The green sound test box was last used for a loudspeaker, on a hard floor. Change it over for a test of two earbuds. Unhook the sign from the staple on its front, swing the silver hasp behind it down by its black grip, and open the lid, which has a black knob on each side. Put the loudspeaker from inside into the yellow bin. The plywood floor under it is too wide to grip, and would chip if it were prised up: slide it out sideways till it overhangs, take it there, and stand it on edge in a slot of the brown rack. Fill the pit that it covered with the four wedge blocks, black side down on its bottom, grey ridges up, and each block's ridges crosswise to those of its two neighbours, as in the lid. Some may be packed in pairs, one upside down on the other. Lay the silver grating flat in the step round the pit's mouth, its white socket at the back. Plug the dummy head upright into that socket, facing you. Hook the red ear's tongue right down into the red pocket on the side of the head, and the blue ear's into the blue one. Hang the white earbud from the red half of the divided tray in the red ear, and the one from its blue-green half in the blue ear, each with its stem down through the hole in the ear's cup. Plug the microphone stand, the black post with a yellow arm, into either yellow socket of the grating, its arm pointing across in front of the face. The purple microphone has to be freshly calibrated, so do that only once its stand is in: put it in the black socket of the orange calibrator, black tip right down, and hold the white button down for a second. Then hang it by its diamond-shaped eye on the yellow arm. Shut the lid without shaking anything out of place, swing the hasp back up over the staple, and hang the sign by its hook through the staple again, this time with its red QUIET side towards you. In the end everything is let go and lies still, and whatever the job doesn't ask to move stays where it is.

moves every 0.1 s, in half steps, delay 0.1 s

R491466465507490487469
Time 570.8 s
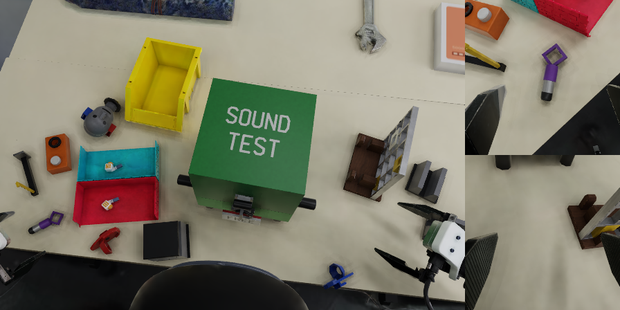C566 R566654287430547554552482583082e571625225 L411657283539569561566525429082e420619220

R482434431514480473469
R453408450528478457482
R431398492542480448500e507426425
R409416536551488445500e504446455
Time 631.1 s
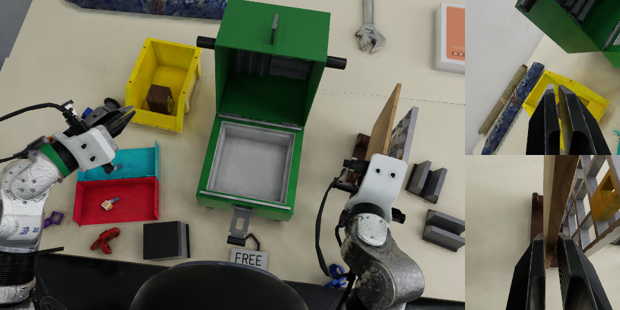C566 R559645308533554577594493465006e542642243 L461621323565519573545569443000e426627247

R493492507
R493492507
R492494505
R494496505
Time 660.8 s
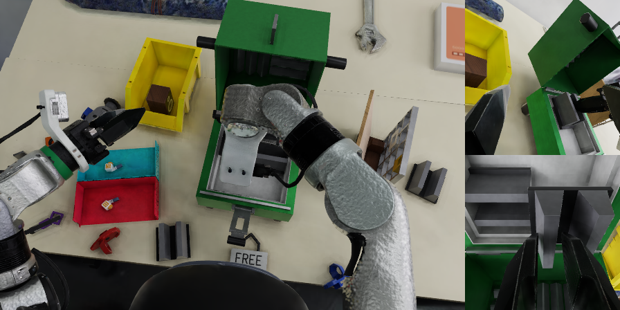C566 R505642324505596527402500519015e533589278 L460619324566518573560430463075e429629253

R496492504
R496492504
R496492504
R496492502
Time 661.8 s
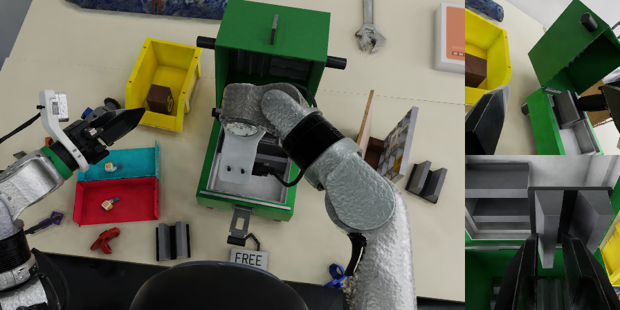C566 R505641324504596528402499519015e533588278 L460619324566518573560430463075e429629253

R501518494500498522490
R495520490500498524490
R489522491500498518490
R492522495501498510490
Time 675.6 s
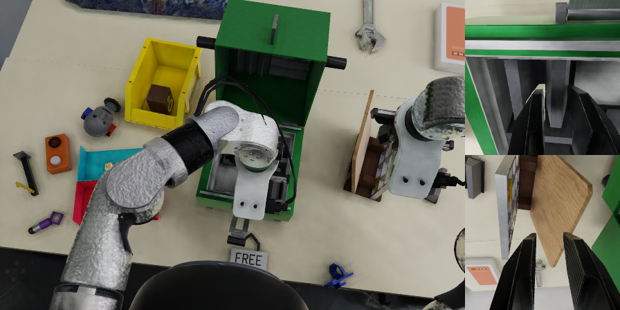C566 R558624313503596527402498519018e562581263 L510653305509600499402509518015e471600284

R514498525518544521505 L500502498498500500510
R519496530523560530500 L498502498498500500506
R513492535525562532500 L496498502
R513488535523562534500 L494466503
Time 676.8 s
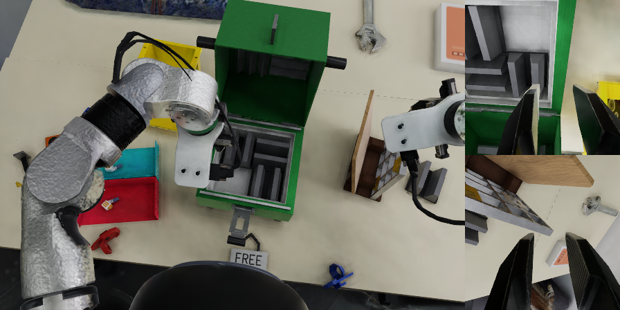C566 R572622324500585553479448583022e572584252 L486634315508599511401507515025e453589283

R531490509517566537500 L387452536528498504500
R531492505517566535500e507512491 L382448532531494505500
R533492505517564535500e506514495 L382448528531492505500
R534488503519566534500 L427464518520496504500
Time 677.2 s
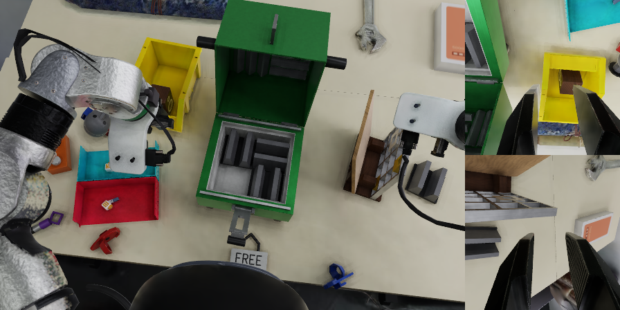C566 R578624324506581558524443578022e573585250 L464626321505596528401502512025e441586278

R534482503521566534500 L473482508510500503500
R538494495519568534500 L500494504
R538500493517566533500 L502496502
R537508489517566533500 L500496502
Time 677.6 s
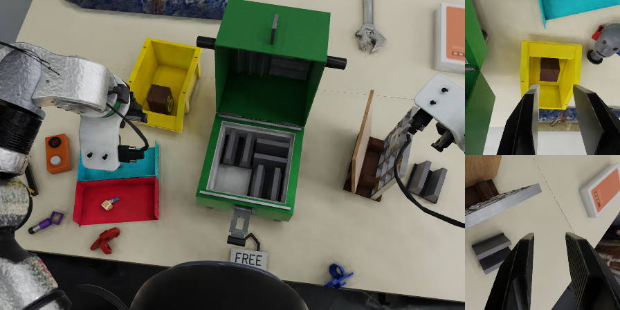C566 R584623324513578562559444558022e573587249 L458623322503594534401500511025e437585276

R535512489517566533500 L500496502
R535524483515568535500 L500496502
R531530483515568535500
R528542477511566537500
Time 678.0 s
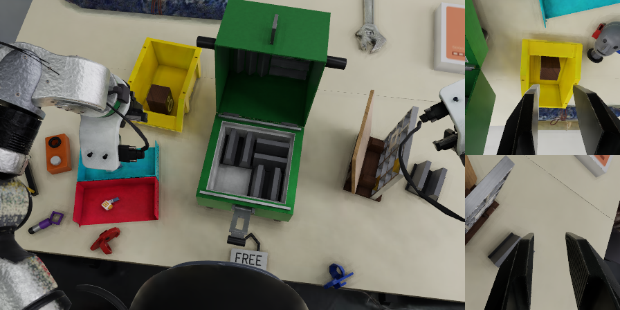C566 R591629320524577559588457519022e574590249 L458623323503594535401499511025e437585276

R524550474511564539500
R519558470510564541500
R513564469510562543500e505550488
R507566467508560545500e505552486
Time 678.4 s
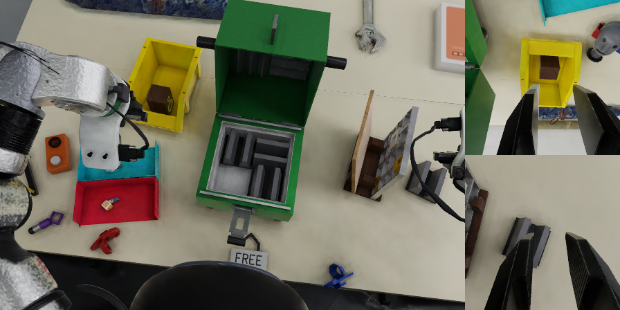C566 R596641313529581550596474486022e575596249 L458623323503594535401499510025e437585276

R509566463506558546500
R506528481507538530500 Le502490498
R504502498507518513500 Le502490498
R505488508506506501500 L496504500
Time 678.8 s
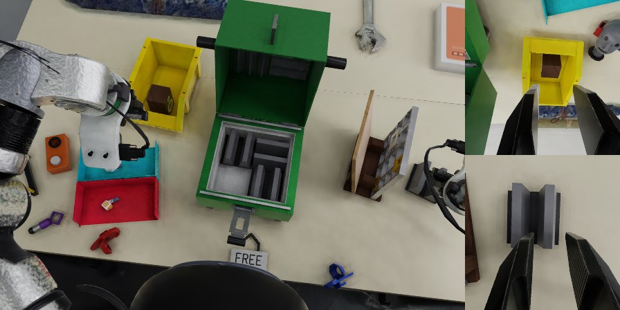C566 R596655305523588541589499454022e575604246 L458622323504593535401500511025e437584276

R505490506 L494508499
R506492503 L496504500
R504490504
R504492504
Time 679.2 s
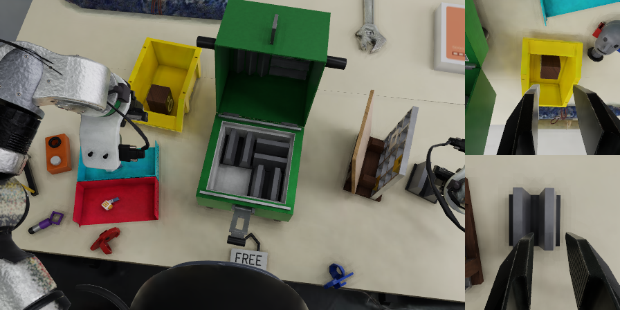C566 R596655306523588542588500452022e575604246 L458623323503594535401499511025e437584276

R502496502
hold
hold
hold
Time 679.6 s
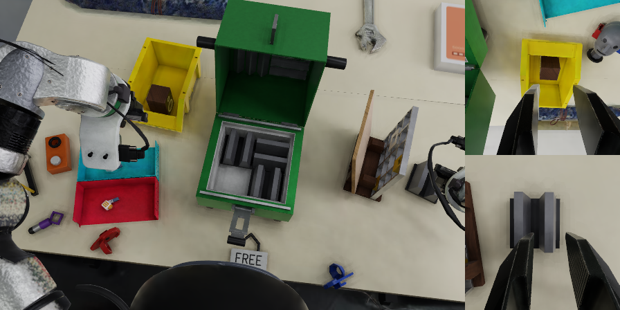C566 R596654306523587543588500452022e575604246 L458623323503594535401499511025e437584276

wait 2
R505514506
R509526513
R513526511
R513526507
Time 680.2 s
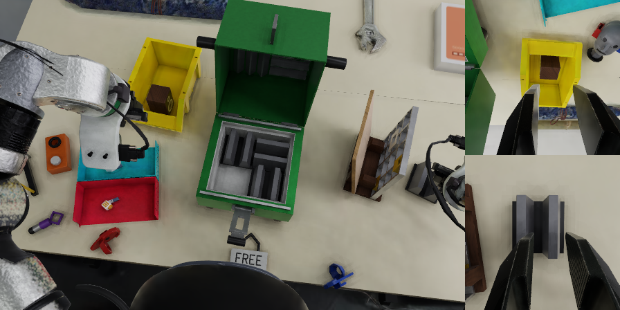C566 R596656308522587544588502452022e575605248 L458623323503594535401499511025e437584276

R511522507
R507522509
R509518507
R507518505
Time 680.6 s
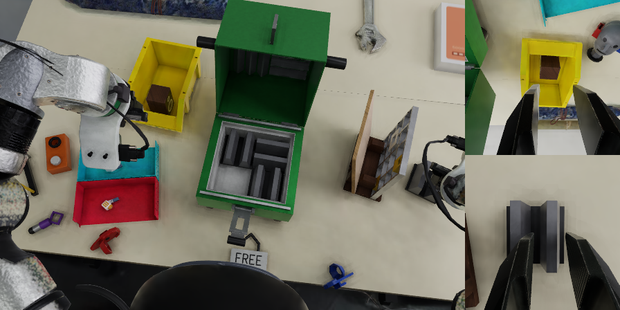C566 R598660310522587543588502452022e573606250 L458623323503594535401499511025e437584276

R507518505
R507518505
R505512506
R504506502
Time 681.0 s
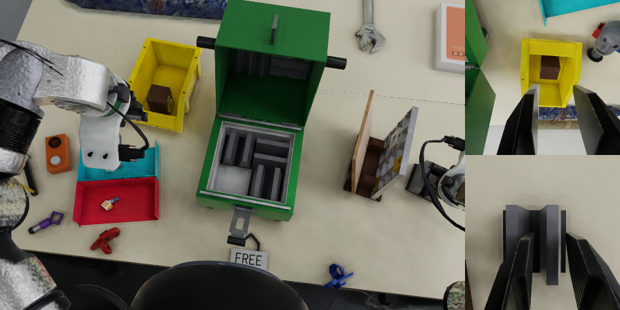C566 R598662311522587543587502452022e572607252 L458623323503594535401499511025e437584276

hold
hold
hold
R498502502500498500486
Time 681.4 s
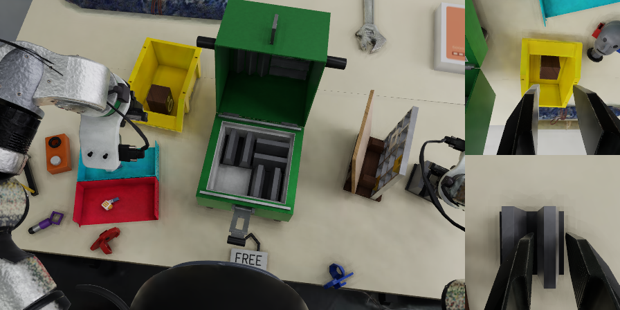C566 R599663311523587543587501451022e572607253 L458623323503594535401499511025e437584276

R500502500500498500486
R500500500500498500493
R500500500500500500495
R500500500500500500495
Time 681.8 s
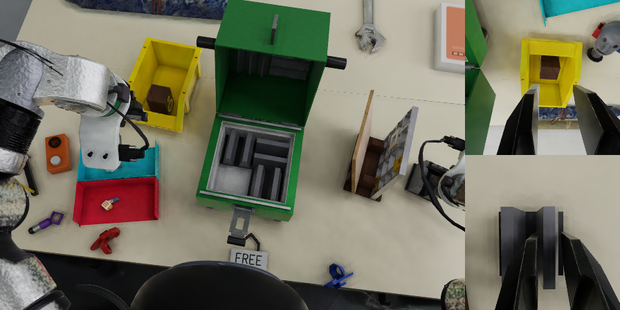C566 R599663311523587543588501452014e572607253 L458623323503594535401499511025e437584276

R500500500500500500495
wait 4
R496468500502498502490
R494434503502496504490
R479394512509486511490
R468374521516478519490
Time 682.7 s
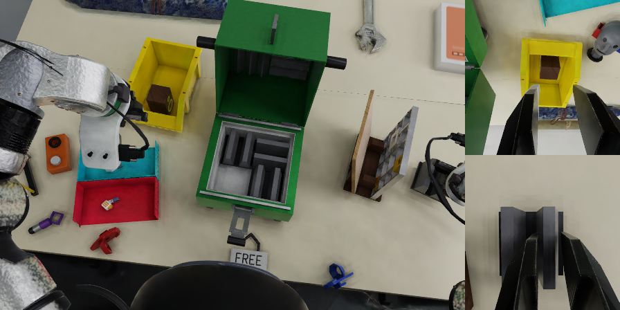C566 R600658310523587543588500453014e572605252 L458623323503594535401499511025e437584276

R457372516518474521490
R451378508516472517490
R438392505513468513490
R421396513515460513490
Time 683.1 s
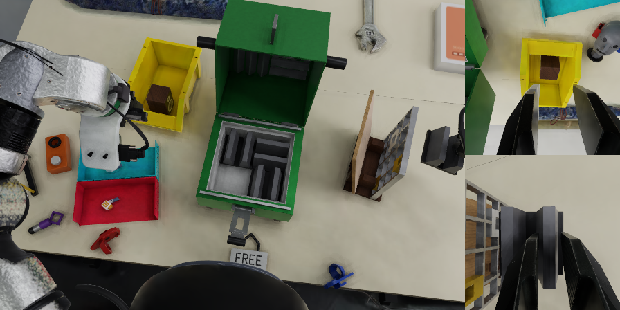C566 R592631315505582557594516469014e573593252 L458623323503594535401499511025e437584276

R399424515513448509490
R385444516508440503490
R371468515504434498490
R365478514503430494490
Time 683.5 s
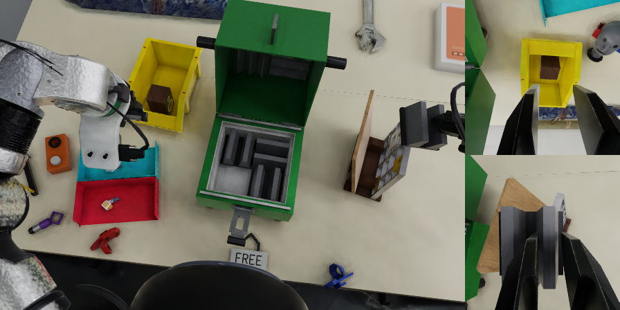C566 R574617319482577562597523501014e572587253 L458623323503594535401499511025e437584276

R364498506499428490490
R366508502499428488490
R367520498499430486490
R369528494501430486490
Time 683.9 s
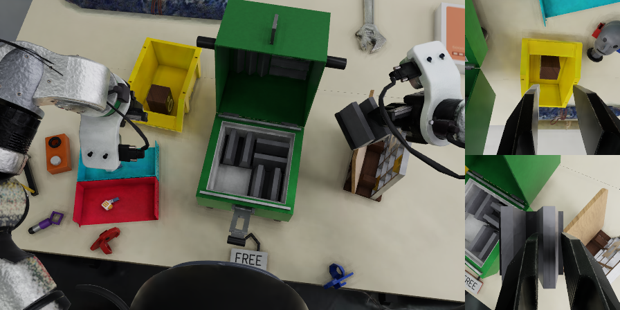C566 R549617320461578548589518542014e568586259 L458623323503594535401499511025e437584276

R371536491503432484490
R375542491505434484490
R377546489505434484490
R380548486507436485490
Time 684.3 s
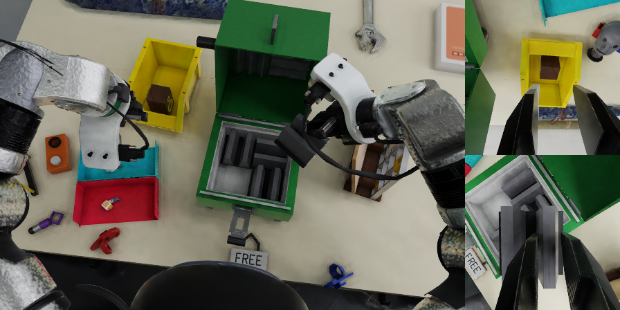C566 R526625318452583528565512575014e562588266 L458623323503594535401499511025e437584276

R384550482511438485490
R386552478513438485490
R406552482511450489490
R429552486509462491490
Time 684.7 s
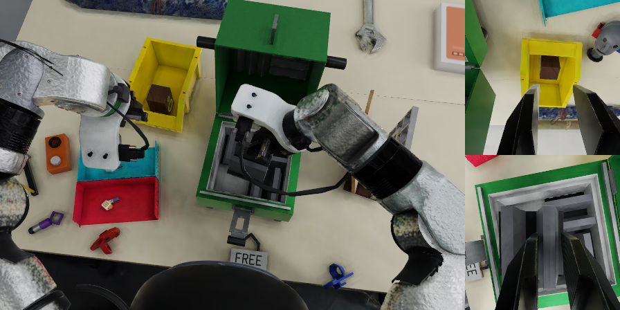C566 R504636314452587512532505595014e553592273 L458623323503594535401499511025e437584276

R464530497508482497490
R486512503506494499490
R497496506
R496494504
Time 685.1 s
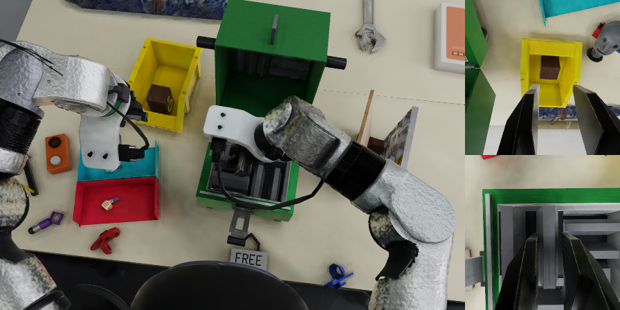C566 R498642312453588508520502598014e548595275 L458623323503594535401499511025e437584276

R496494504
R494494503
R494494503
R496494502
R496496502
hold
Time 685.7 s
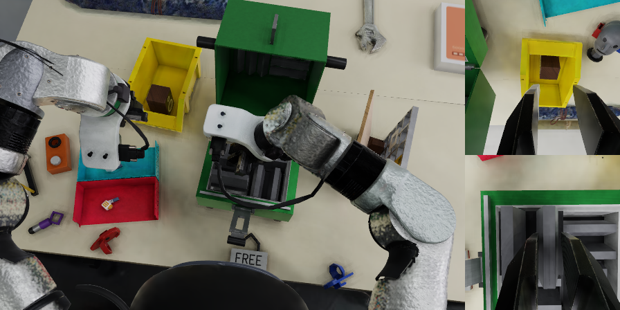C566 R498641313453588509520501598014e548595275 L458623323503594535401499511025e437584276

hold
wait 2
R504504500492500501490
R506510501484500503490
R510514501478500504490
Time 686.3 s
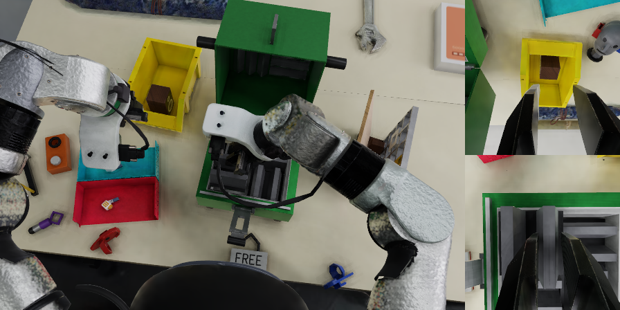C566 R497641313451587507520503598014e547595275 L458623323503594535401499511025e437584276

R514516501476500502490
R512520501484500501490
R508522501494500499490
R507518505
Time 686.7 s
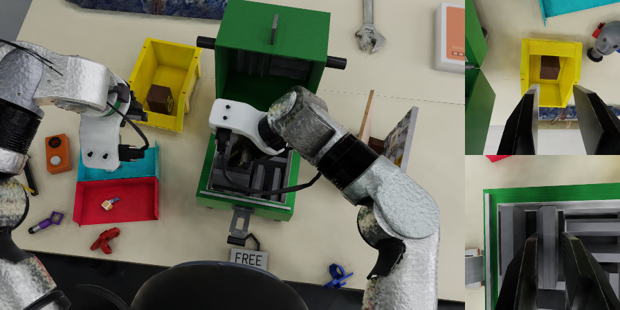C566 R498644313449586497519514597014e545596276 L458623323503594535401499511025e437584276

R507514509
R507514505506500497490
R504516500514502495490
R502520496522502494490
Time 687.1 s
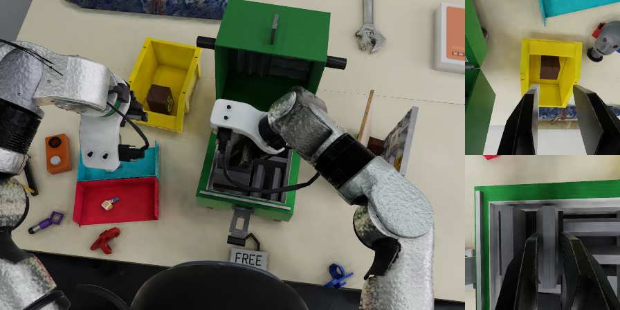C566 R499646314450586498519513597014e545597276 L458623323503594535401499511025e437584276

R498520496524502494490
R496520496516500497490
R494520499508500499490
R494516499
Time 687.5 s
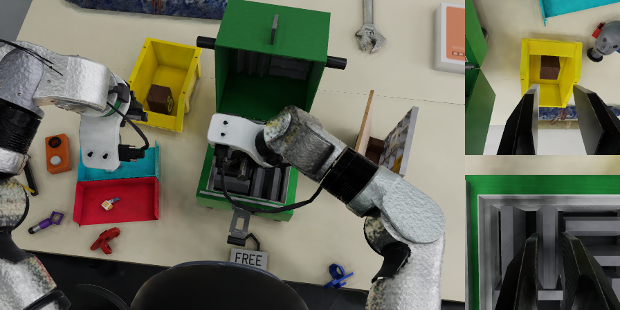C566 R499649314452588508519501598014e548599275 L458623323503594535401499511025e437584276

R496516498
R498516496
R500518496
R502518496
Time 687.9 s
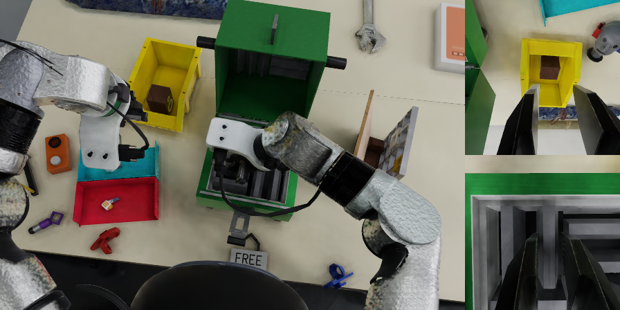C566 R498652313452587509520501598014e548601275 L458623323503594535401499511025e437584276

R502514498
R502510496
R502508496
R502506496
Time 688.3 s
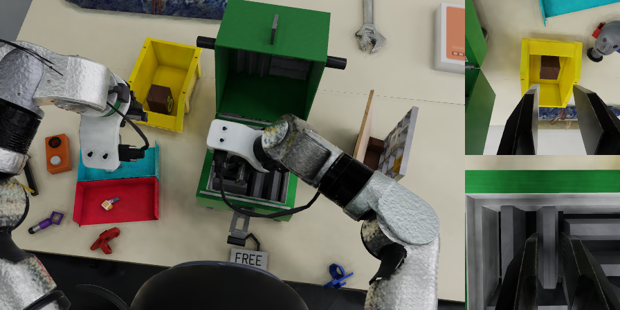C566 R498653314451587510520500598014e548602275 L458623323503594535401499511025e437584276

R502506496
R502506496
R502504496
R500504498
R500502498
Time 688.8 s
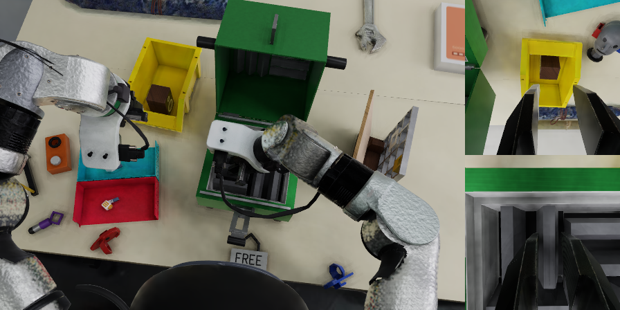C566 R498654314452587510520500598014e548602275 L458623323503594535401499511025e437584276

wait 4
R500502498498500498514
hold
hold
R504498504502502500492
R505498506502502500491
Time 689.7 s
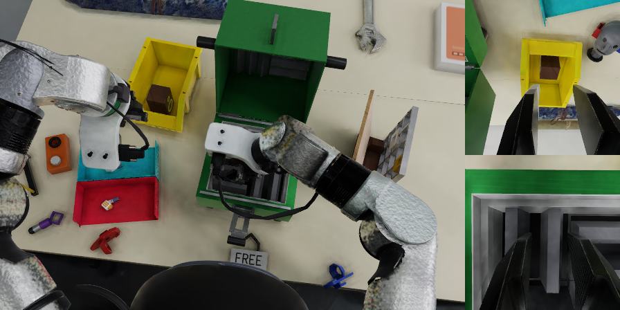C566 R497654312452587508518502598024e547602275 L458623323503594535401499511025e437584276

R504498504500502500495
hold
hold
hold
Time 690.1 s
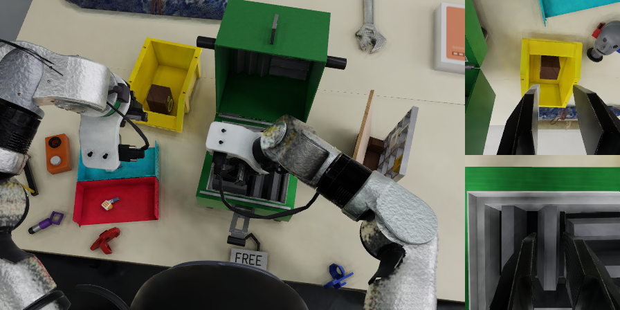C566 R498654313452587508519501598018e548602275 L458623323503594535401499511025e437584276

R512472499
R526448496
R538434495505510508500
R537434487507518515500
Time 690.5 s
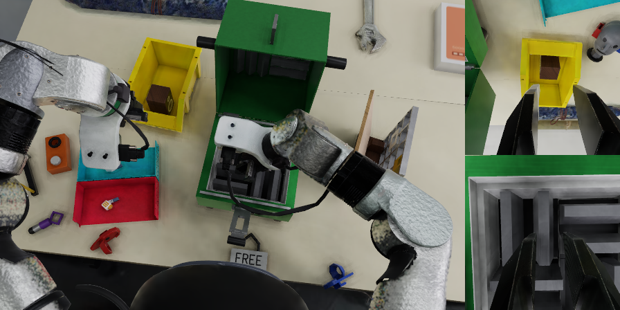C566 R503649314453588510522500598018e552600273 L458623323503594535401499511025e437584276

R539456483514532525500
R542480478517544531500
R542486476521550532500
R540476478525552530500
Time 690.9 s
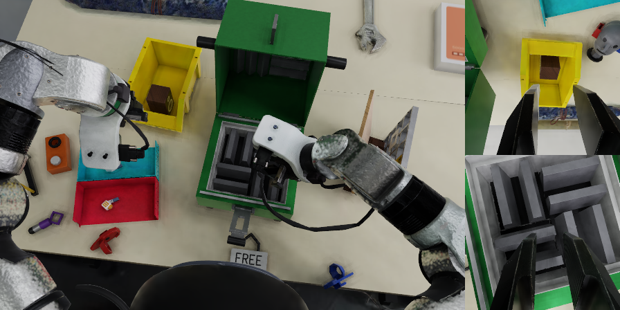C566 R513645312449582525542498591018e563600265 L458623323503594535401499511025e437584276

R545470482528556526500
R547470482526558526500
R551472483524560524500e532508411
R553472487524560522500e523500418
